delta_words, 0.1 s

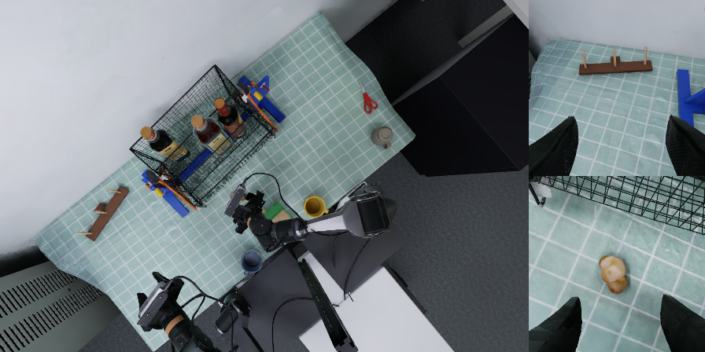R -72 959 -54, -34 89 30, 49 -11 87, 55. L -304 785 -261, -69 56 46, 58 5 81, 58. Camera 1085, 0 100 4, 100 0 0

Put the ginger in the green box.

R left 13 down 56 away 5 tipaway 1 cw 5 tipright 1 open 1 L right 0 tipaway 0 open 2
